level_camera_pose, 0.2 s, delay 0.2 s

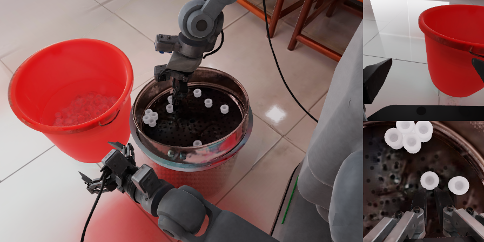R -24 776 596, -20 97 -15, -11 13 99, 12. L -224 715 390, -76 29 58, 60 -4 80, 101. Camera 1078, 0 82 57, 100 0 0
R494694399480597485489513599012 L444679348424529558560496580101

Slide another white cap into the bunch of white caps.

R488695400478597486490512599012
